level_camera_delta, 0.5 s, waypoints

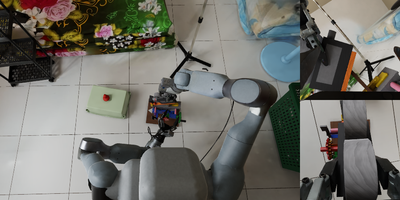R 103 1156 411, -20 98 4, 11 -2 99, 48. L 146 1170 314, 50 -23 83, 73 63 -27, 101. Camera 1515, 0 95 32, 100 0 0

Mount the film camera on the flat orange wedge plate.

R476516502500500500486 L500500500500500500501
